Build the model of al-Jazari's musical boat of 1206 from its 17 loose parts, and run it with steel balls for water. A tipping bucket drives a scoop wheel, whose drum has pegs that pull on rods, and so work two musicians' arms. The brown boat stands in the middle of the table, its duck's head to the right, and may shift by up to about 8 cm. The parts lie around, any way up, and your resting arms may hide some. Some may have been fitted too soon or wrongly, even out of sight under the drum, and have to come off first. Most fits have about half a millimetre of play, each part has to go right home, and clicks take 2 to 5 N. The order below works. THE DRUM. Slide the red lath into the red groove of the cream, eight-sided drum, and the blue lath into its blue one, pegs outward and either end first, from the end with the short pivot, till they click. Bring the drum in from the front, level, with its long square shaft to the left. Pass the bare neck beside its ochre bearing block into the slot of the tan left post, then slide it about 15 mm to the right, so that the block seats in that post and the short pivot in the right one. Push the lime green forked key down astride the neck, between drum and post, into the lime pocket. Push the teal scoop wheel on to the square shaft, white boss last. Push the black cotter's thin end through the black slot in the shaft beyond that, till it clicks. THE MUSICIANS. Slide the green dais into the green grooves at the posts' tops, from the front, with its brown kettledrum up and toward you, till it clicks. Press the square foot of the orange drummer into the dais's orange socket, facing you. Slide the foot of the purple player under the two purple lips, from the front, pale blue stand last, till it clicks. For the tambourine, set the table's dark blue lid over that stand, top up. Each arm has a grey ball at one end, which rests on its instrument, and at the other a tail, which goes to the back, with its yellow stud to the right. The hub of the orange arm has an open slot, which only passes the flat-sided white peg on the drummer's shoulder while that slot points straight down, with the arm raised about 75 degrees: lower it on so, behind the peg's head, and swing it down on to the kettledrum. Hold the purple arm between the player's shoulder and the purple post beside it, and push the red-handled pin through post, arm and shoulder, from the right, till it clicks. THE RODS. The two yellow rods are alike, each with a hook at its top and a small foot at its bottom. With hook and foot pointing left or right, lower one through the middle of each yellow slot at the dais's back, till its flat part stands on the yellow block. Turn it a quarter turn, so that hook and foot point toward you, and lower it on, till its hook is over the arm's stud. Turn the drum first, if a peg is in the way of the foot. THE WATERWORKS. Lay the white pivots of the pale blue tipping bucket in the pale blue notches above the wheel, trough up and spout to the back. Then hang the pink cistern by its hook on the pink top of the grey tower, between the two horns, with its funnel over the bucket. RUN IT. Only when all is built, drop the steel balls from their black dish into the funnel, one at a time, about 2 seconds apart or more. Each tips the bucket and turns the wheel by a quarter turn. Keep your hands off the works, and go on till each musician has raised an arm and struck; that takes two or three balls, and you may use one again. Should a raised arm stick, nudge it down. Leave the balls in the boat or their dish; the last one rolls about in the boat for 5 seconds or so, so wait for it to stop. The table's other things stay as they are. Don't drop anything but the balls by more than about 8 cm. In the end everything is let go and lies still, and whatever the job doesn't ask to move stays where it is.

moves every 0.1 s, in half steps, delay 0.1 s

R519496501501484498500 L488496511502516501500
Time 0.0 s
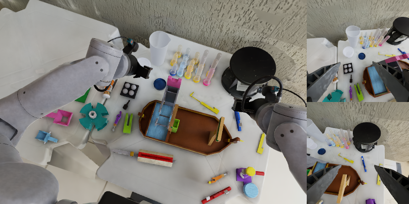C567 R576658315513582555598498480082e601611207 L484657352527583550587501451082e398617283

R537490501503470495500 L475490523507532502500
R561488497502470491500 L459490533507532504500e453434496
R561490497502468491500e519438470 L458492529505532505500e457422501
R561488497502468491500e517438477 L455488534508534506500
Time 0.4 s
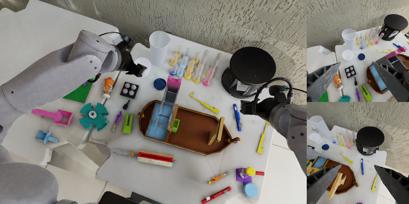C567 R581656316502581559600496502082e603605203 L481656355538581545574503433082e393610282

R565484497501468489500 L459486533508534506500
R560484501502468491500 L460488535507532504500
R558486501502468493500 L463486534507534504500
R554486500504472493500 L462488530507530504500
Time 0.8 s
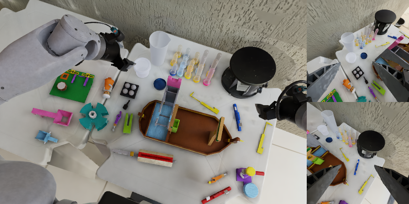C567 R591654316490580559595491529082e605596200 L474653361547580538553509416082e388599283

R548486502503478495500 L472488526507524502500e497474505
R537490501501480496500 L477492523505520503500
R524494504501490498500 L486494516502510501500
R514496505501492498500 L489494513502508499500
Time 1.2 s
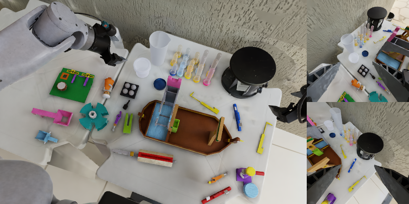C567 R599652315483579558589487544082e606594200 L469652365551579532537513408082e388595284

R511496503501488498500 L492496508502512499500
R515494502502490499500 L490496511504510501500
R513496503502492499500 L492496508502508501500
R511498503501492498500 L494498508502508499500
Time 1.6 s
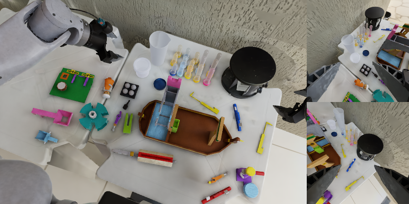C567 R601651316480579558586486550082e606594201 L467651367553579530531515406082e388595284

R509498502501492498500 L494496510502508499500
R511496501501492498500 L493498506501508502500
R511498501500494500500 L496496507502508501500
R505498503 L499498504
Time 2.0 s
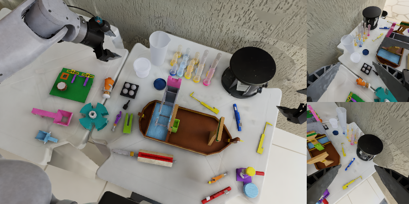C567 R603650315477579557582484555082e606594202 L466650368555579527525515405082e389595285

hold
hold
hold
L506516474498502501500
L507532449497506503500
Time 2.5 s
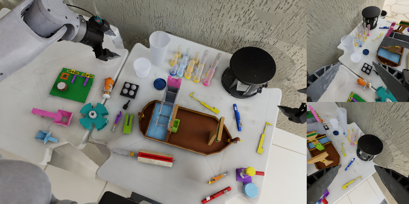C567 R604650316476579557582484556082e606594203 L466650368555579527524516404082e389594285

L504544435495508503500
L501530456497506503500
L498528453497506503482
L501530442499506502482
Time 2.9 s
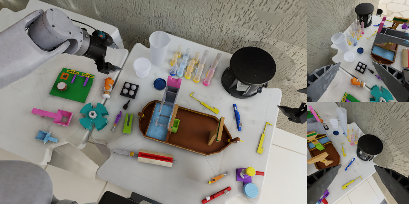C567 R604650316476579557582484556082e606594203 L467656358555580523519515403079e386593282

L501538432497506503490
L500528452497504503500
L498526451497506503500
L499530440497506503500
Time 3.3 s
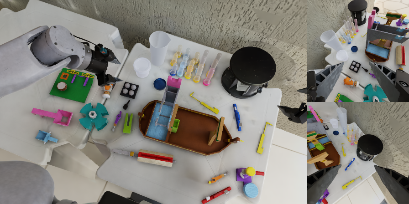C567 R604650316476579557582484556082e606594203 L468662347555581520515514402065e383591278

L498536430495506503500
L500524451497506503500
L500524451497506503500
L499530442497506503500
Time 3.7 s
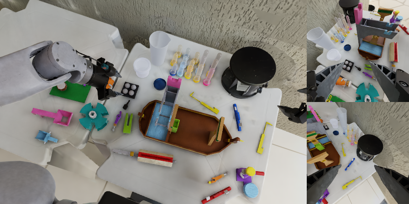C567 R604650316476579557582484556082e606594203 L468667337554583516510512401065e381588275

L498536428495506503500
L498524451
L500524451496506501500
L501530442497506503500
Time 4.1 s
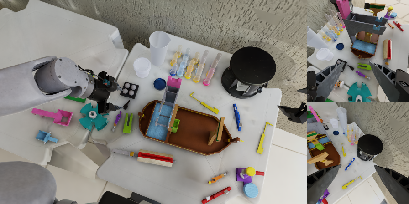C567 R604650316476579557582484556082e606594203 L468672326554584512506511401065e380586272

L500536430497508503500
L500524451497506503500
L498526451497504503500
L502532444497506503500
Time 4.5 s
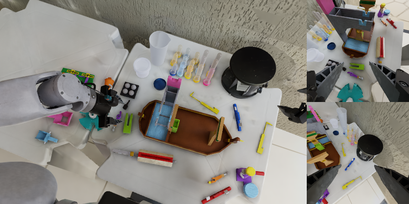C567 R604650316476579557582484556082e606594203 L469678315553584509502509400065e379585271

L502540429494508502500
L502526454496506501500
L506530453494506502500
L509538446497508503500
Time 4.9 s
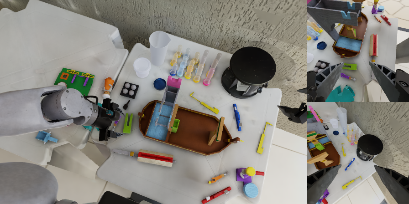C567 R604650316476579557582484556082e606594203 L469683306552585505498507400065e379585271

L512546433495508503500
L506530453496504501500
L510534458496506501500
L516546457494508502500
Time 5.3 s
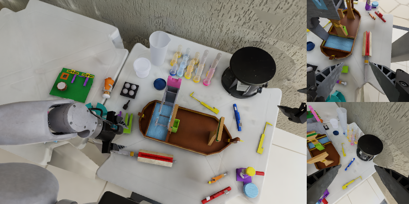C567 R604650316476579557582484556082e606594203 L471691295551586501492506400065e380590272

L518550452492508502500
L512538466497506503500
L513532478499506502500
L512532484498504501500
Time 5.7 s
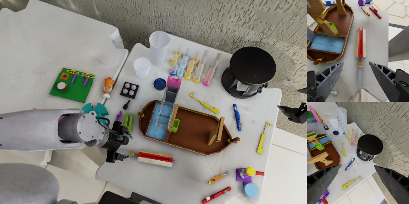C567 R604650316476579557582484556082e606594203 L475699288550586496487503401065e382597274

L513530486496504501500
L510524489
L508518492
L504516493498502501500
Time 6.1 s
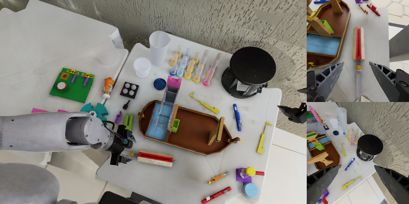C567 R604650316476579557582484556082e606594203 L477704286550587493484501401065e384602275

L504514493
L505512495
L505512495498502501500
L503512495
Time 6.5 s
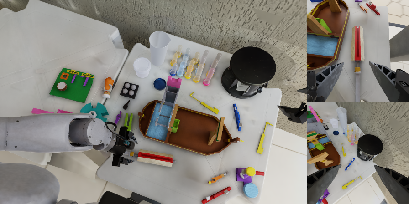C567 R604650316476579557582484556082e606594203 L478707285550587492483501401065e386604276

L503510495
L501506498
L499504498
hold
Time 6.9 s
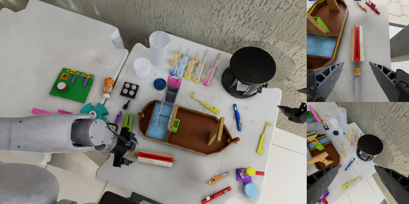C567 R604650316476579557582484556082e606594203 L479708285549587491482500402065e386606276

hold
L507518496
L514530496
L515532494501502502500
L509520496
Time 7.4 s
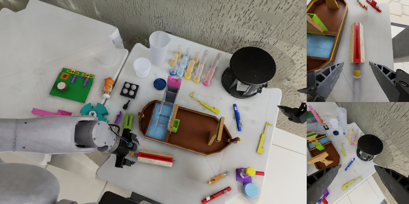C567 R604650316476579557582484556082e606594203 L480712284549587491482500402065e388609277

L509516496
L508516498
L506516498
L502510499
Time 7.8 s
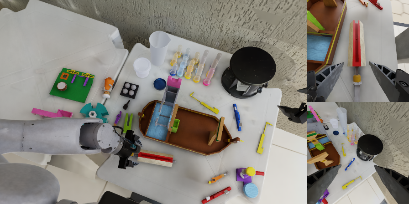C567 R604650316476579557582484556082e606594203 L483715284549587491482501402065e390612277

L502508499
L504508499
L505510497
L505512497
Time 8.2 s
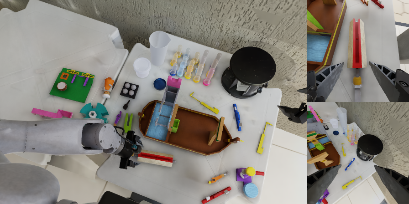C567 R604650316476579557582484556082e606594203 L483717284549587491482501402065e391613278

L503510497
L502506499500500500460
L500502500500500500460
L500502500500500500460
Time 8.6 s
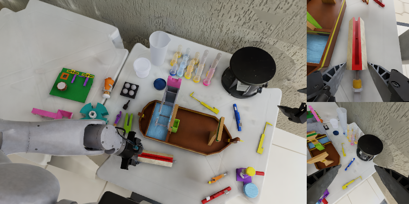C567 R604650316476579557582484556082e606594203 L484718284548587491482500402051e392615278

L500500500500500500460
L500500500500500500460
L500500500500500500460
hold
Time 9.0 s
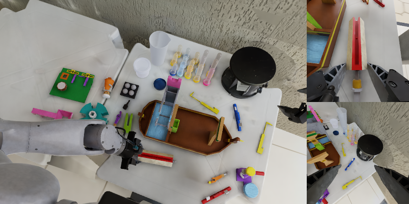C567 R604650316476579557582484556082e606594202 L484718284549587491482501402046e392614278

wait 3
R490516478 L500488500
R478532454501502504500 L500478500
R475542436498504507500 L500470500
R487532450497502503500 L502476506
R485530452497502503464 L503470505499498498490
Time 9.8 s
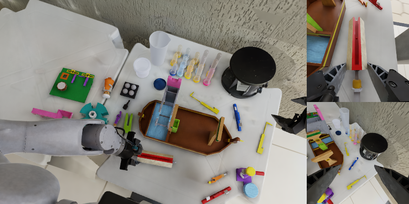C567 R600655309475578558583486555082e606591195 L484715283548587491481500402046e391613277

R480532445499502504464 L505460503497498497490
R476540432499502502478 L505454503497500497490
R485528450498502501495 L502468506
R483528451 L512460499493498498490
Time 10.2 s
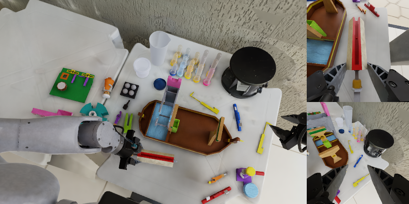C567 R595661299474577558584488554047e604586188 L484709282550586489482498402046e389609277

R476530446501502502500 L524444488487496497490
R470538433 L530432488488496493490
R481528451 L521452493492498494490
R480526454499502502500 L523456492491496496490
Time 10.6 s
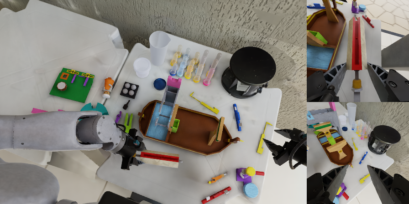C567 R591666291474576559584488553047e603581184 L488700279552584484484491402046e388607278

R472528449 L531448484484494496490
R466536434 L541440481484494494490
R478524454 L528458489491496496490
R478524454498502501500 L531460498489494499490
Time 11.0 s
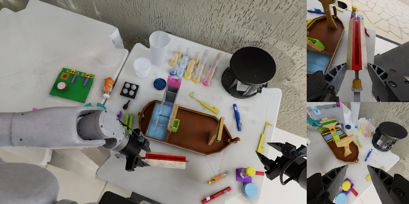C567 R585672280473576560585489552047e602576180 L493690275555581477488480403046e388606278

R470528450 L534456506485488500490
R463534435501502502500 L544446509485486498490
R474522455 L529462507489490499490
R475524453 L535462514494490500490
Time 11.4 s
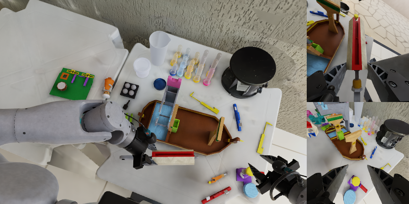C567 R580678271474574561585488551047e601573179 L499682275556578473496469405046e390609280

R468526450 L543456516492484502490
R461534438498502501500 L556444518492484500490
R472522456 L538460511494490500490e523506523
R474522455499502502500 L540460512498490501490e526504528
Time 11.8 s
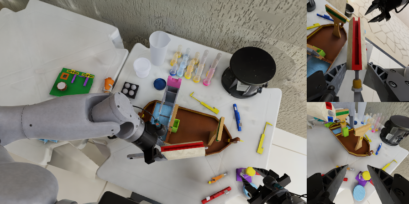C567 R574682263474574562586488550047e600571178 L506675278557578473507463407046e394612282

R470526450 L547458515497486505490
R463532435501502502500 L559446512497484503490
R470522456 L541460508498490501490
R474524455499502504500 L543460505501490502490e537490538
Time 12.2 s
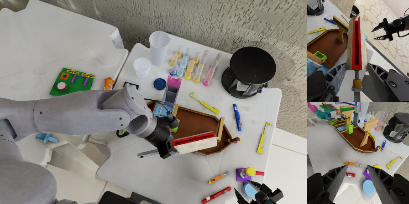C567 R569688252475573563586487549047e601572179 L515667280557579477519461410046e402616288

R472526449 L550456508500484506490e549480553
R470536433499504502500 L557448512503484505490
R478526454 L541462506502490501490
R485534458498506507500 L542462503501488502490
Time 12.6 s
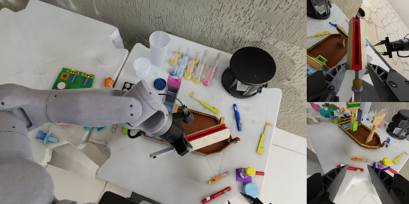C567 R564692244475572565587487547047e601574179 L523660282555581482530461413046e410616295

R493544458500508508500 L547458504500482506490e560464548
R492550453498506509500 L550454501503484505490e565458551
R493536467498504507500 L534468506505490505490
R494530491497504505500 L525474502503492503490
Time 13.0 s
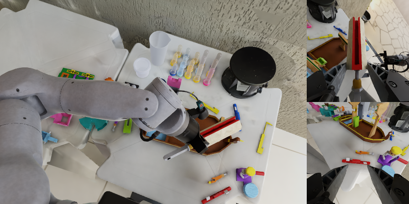C567 R562700235474571566590493543047e602581181 L532652282553584490543463418046e422611303

R494528510498504507500 L521478503503490503490
R494526516500502506500 L518478499503490503490
R496520517501502504500 L516482498501492502490
R497516513 L513484501502494501490
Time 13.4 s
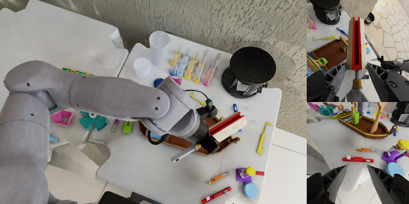C567 R561706236473571565591497542047e603586182 L536649282551586494550465421046e429609306

R497512511499502502500 L511488501
R498510509 L510490499500498500490
R500508508501502502500 L506492500501496502490e511476512
R500510508 L507490502e511470512
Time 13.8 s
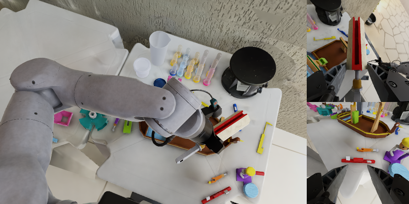C567 R560708237472571565591499541047e603589183 L538647282550586496553466422046e432607307

R500508508501502502500 L507488502502496501490
R498508509 L506490500
R502504506 L506494498
L502496501
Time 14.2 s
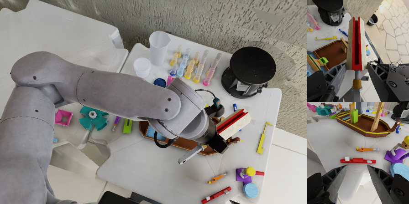C567 R560710238472570565592500540047e602591184 L539646282549587498555467423046e434604309

hold
hold
R497512513
R493524520
R488524524
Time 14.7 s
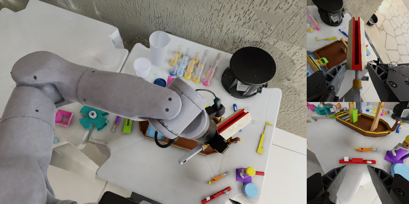C567 R560712240472571565592500540047e602593184 L539646283549587498555467423046e434604309

R491514515
R495510512
R497512511
R495512514
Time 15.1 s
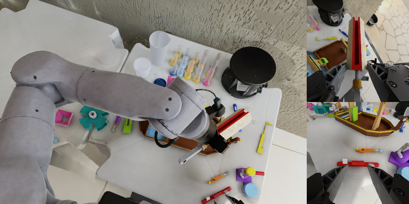C567 R558715243472570565592500540047e602597185 L539646283549587498555467423046e434604309

R496508509
R498506507
R498506507
R498508509
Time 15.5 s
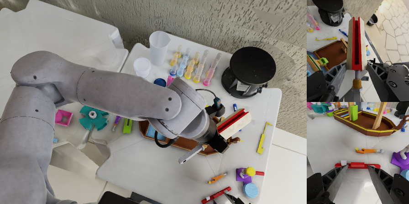C567 R558716244472570565592500540047e602599186 L539646283549587498555467423046e434604309

R498508509
R496508507
R497504505
R499502502501500502460
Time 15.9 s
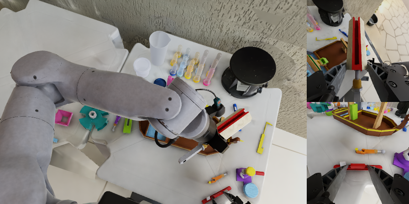C567 R557718246472570565592500540047e602601187 L539646283549587498555467423046e434604309

R501500502500500500460
R501500502502500499468
R500500500500500500468
R500500500500500500468
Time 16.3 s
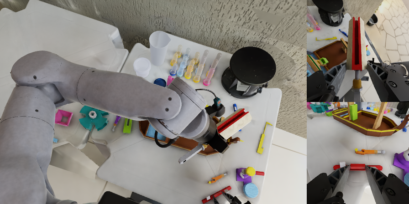C567 R557718246472570566592500540033e602601187 L539646283549587498555467423046e434604309

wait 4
R500482500
R499462498
R499446498501496504490
R501440498500490506490
